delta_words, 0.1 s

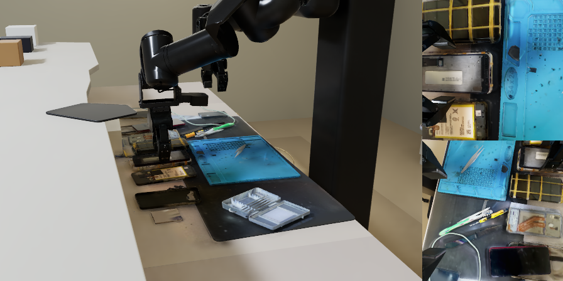R 11 337 1451, 4 99 -10, -36 11 92, 107. L -135 446 1193, 1 100 0, 26 0 -97, 82. Camera 468, 0 32 95, 100 0 0

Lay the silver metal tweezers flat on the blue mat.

R right 0 tipaway 0 L right 11 up 23 away 4 ccw 4 close 4
